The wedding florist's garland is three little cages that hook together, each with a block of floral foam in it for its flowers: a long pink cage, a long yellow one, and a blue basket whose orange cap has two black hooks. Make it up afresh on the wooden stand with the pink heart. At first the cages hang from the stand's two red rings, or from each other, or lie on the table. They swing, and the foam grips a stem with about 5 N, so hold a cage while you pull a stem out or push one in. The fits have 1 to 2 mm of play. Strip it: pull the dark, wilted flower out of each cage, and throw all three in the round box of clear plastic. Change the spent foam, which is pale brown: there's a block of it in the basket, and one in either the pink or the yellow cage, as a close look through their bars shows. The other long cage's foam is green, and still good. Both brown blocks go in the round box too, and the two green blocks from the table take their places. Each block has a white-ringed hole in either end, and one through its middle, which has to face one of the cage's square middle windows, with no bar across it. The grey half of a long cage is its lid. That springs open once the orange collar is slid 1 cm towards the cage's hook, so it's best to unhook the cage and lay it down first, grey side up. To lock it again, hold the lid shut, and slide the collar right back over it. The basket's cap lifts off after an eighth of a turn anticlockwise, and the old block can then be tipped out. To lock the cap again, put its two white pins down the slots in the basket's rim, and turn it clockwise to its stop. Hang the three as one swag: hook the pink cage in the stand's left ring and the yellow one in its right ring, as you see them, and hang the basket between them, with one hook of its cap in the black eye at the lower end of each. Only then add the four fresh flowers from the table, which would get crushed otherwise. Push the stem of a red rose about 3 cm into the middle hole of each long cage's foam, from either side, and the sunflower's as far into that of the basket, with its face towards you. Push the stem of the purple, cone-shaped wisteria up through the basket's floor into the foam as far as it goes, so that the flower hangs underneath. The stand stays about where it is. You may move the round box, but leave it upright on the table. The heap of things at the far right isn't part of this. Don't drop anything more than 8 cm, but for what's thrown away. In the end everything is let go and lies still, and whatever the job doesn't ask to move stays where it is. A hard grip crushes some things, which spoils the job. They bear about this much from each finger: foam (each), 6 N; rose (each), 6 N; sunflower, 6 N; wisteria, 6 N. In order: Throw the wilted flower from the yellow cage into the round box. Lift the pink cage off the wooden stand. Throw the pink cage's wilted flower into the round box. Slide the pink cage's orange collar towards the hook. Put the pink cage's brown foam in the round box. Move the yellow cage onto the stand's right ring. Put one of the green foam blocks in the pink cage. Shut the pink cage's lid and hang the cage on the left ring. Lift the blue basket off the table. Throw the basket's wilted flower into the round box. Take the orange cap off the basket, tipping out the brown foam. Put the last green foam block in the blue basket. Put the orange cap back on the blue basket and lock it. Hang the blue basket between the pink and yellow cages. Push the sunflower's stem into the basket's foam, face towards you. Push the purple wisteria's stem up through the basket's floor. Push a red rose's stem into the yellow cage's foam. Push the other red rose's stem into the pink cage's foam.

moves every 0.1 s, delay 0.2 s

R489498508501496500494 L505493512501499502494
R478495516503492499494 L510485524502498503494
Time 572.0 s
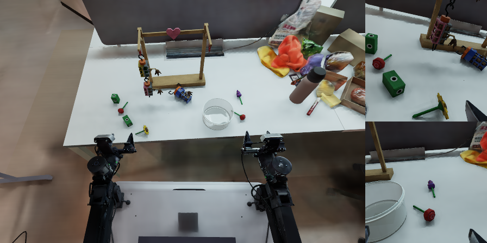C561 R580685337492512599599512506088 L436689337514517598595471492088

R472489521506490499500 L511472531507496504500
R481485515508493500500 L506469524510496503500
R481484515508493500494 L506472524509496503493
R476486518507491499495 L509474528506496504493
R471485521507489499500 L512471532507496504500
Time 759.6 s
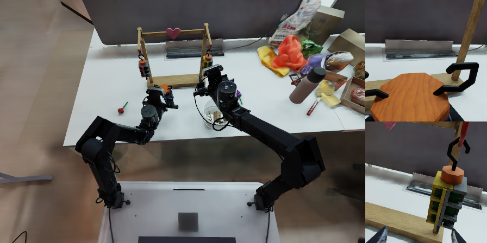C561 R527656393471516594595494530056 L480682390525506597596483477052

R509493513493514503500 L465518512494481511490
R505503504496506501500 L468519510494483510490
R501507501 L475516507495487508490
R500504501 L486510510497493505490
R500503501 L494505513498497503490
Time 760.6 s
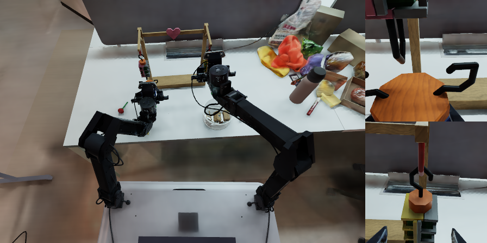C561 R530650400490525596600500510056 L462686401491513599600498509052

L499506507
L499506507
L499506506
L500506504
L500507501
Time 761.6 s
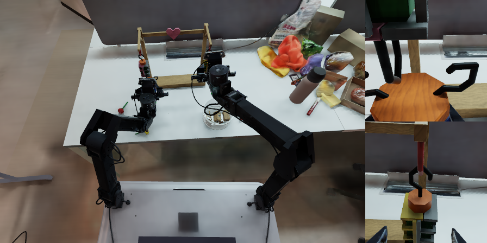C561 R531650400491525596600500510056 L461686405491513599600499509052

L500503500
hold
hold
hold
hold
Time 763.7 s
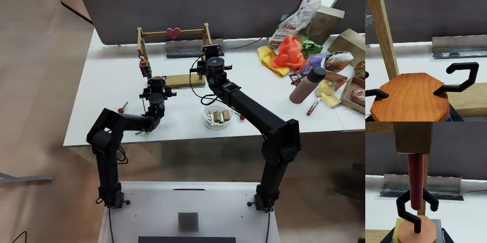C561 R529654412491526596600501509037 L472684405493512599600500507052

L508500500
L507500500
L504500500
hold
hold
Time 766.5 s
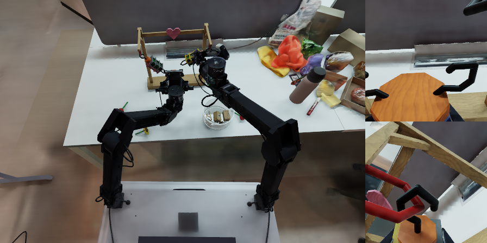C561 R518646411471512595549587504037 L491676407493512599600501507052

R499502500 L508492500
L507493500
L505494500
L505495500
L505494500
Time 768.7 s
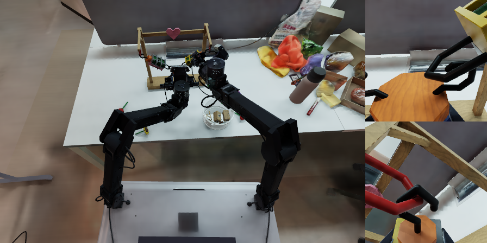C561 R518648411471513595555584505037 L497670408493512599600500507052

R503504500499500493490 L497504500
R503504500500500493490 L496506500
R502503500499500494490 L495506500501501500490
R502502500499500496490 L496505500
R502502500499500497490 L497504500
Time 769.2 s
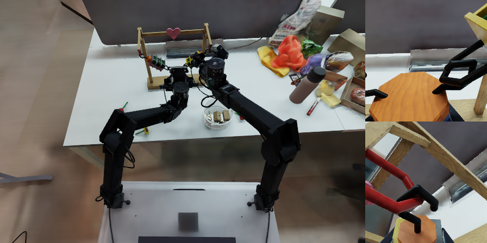C561 R519649411472515595562578506037 L496671408493511599600499507052

R502502500 L497504500
R501501500 L498503500
hold
hold
hold
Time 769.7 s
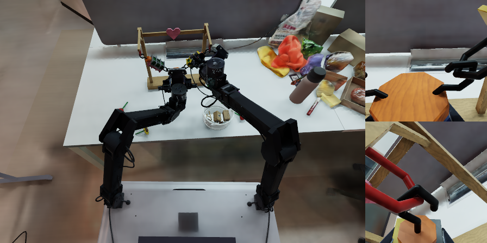C561 R519649411473515595564577506037 L495673407494511599600498507052

hold
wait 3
R500502499500500499490 L499502501499500501490
R500502500500500498490 L499503501499500502490
R500503500500500497490 L498505501
R499503499 L498506501499499503490
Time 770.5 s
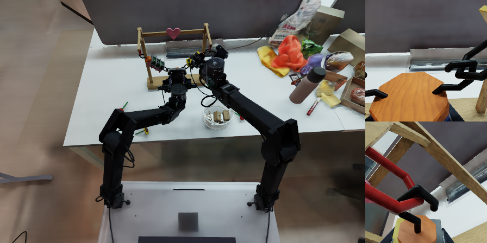C561 R519649411473516595565576506037 L494673408494511599600498506052

R499503499500500498522 L499505500500499502522
R500502500500500499522 L499504500500499502522
R500502500500500500518 L499503500500499501518
L499505500
L499505500
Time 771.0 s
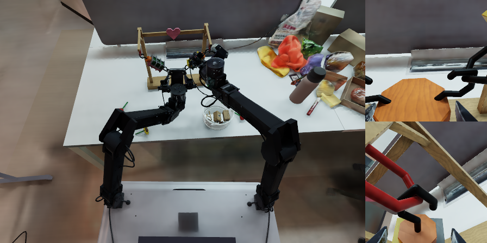C561 R519650411473517595567574506057 L494673408494510599600500506071

L499506500
L499505500
L499504500
L499502500
R503498488 L500500487
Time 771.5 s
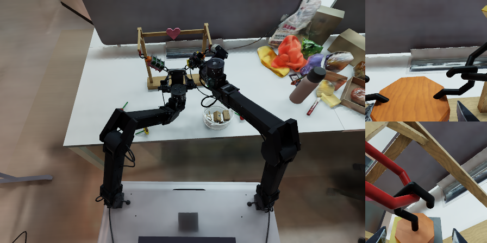C561 R519650411473517595567574506058 L494674408494510599600500506072

R506496477 L500499475
R507492470 L502494468
R508488469 L501488469
R504497476497497506500 L493496475496503503500
R501505482493493512500 L487503481491506508500
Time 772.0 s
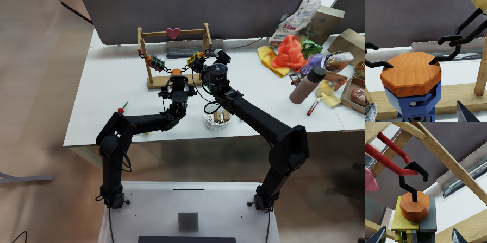C561 R521650404473518595567574506058 L495676400494513599600503506072

R497512485490490516500 L485509485488509511500
R498514487488490516500 L486513485487510512500
R498512489488490516500 L487514484486510513500
R499511491488490516500 L487513484486510513500
R500512493487491516500 L486514483486510513500
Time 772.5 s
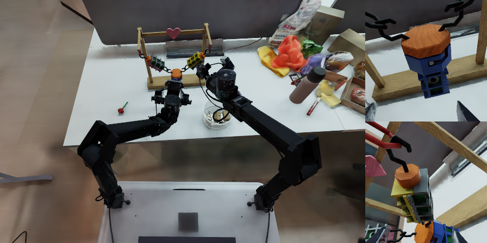C561 R522652394459522589551586503058 L489678389501527596598516494072

R500512494486491516500 L485515483486510513500
R500511496485491515500 L485515483486510513500
R501511498485491515500 L485514482486510513500
R501512500484491514500 L485514482486510513500
R500511502484491514500 L485515482486510513500
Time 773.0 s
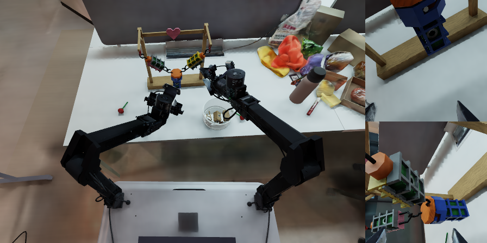C561 R523657392442526577529595489058 L483684381508549587591532474072

R500510503484491514500 L485514482486511513500
R500511503483492514500 L486512482487511513500
R500511504482492513500 L486511482487510513500
R499510504482492513500 L485512482487510513500
R499510505482492513500 L484512482486510512500
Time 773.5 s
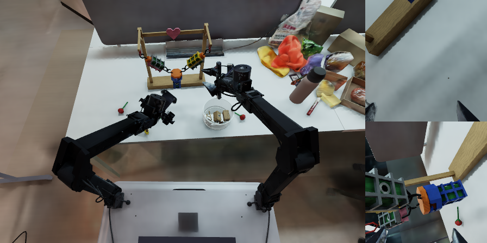C561 R524662394428530563510594467058 L475691373508569572578541452072

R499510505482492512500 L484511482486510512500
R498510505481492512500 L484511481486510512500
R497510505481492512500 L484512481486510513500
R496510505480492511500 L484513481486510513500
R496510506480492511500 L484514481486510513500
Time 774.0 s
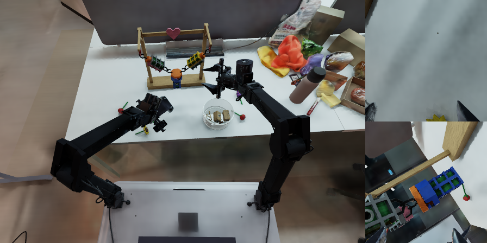C561 R523667398416529546498583444058 L468696365502584554561542433072

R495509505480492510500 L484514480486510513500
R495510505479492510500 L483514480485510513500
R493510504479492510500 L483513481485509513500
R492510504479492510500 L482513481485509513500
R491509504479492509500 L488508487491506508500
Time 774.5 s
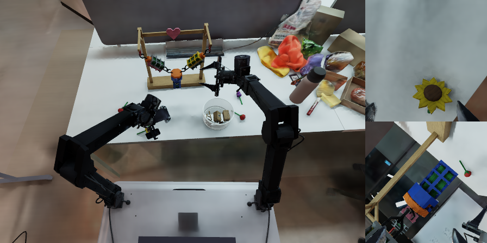C561 R521671402408526529494562422058 L461702356491593535541535416072

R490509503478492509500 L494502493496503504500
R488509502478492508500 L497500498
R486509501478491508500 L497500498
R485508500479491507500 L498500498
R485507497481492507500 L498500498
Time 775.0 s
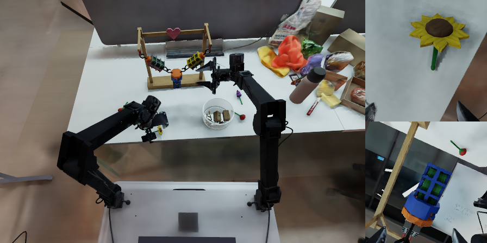C561 R517676406403520512496535406058 L458704353486595526532530410072

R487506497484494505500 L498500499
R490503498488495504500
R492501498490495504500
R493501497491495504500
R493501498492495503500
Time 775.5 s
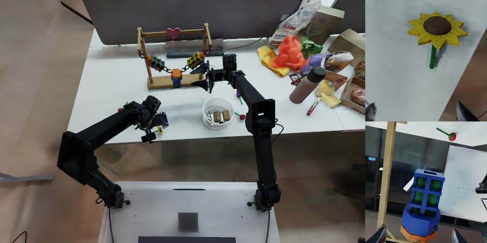C561 R511680407401515501501515401058 L458704352485596526531529410072

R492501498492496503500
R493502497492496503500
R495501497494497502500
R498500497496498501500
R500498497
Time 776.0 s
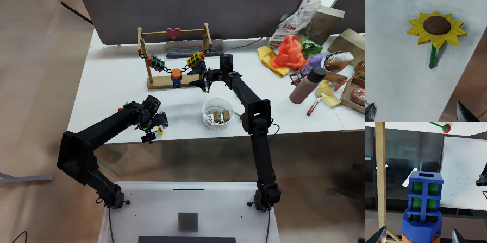C561 R508681407401510495505504400058 L458704352485596526531529410072

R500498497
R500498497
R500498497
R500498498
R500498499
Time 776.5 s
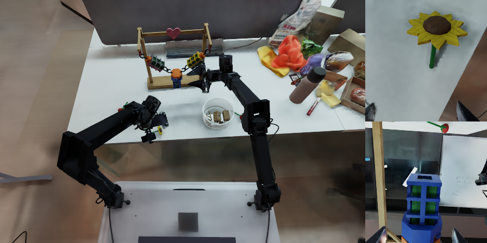C561 R508682407401510494506502400058 L458704352485596526531529410072

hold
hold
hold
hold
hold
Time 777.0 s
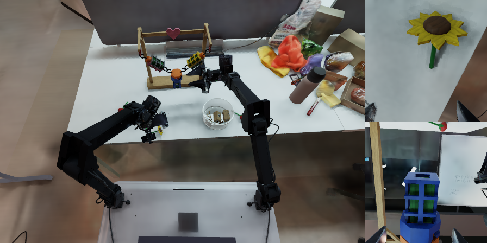C561 R508681407401509493507501400058 L458704352485596526531529410072

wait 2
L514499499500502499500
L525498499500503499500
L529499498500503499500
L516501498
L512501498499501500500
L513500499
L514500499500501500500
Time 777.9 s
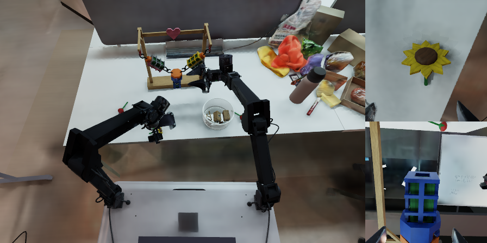C561 R508681407401509493507501400058 L466703352487596527528529408072

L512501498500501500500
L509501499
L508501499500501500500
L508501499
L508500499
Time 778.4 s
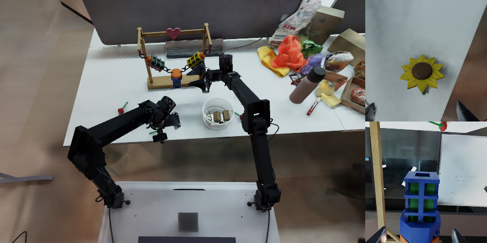C561 R508681407401509493507501400058 L472703352488595527525529408072

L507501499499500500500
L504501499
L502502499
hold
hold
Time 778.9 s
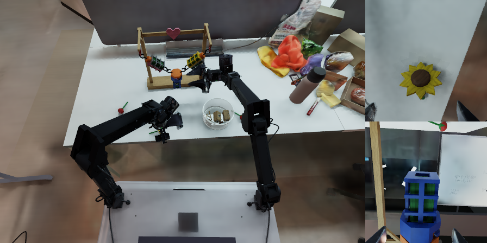C561 R508681407401509493507501400058 L474703352488596527525529408072

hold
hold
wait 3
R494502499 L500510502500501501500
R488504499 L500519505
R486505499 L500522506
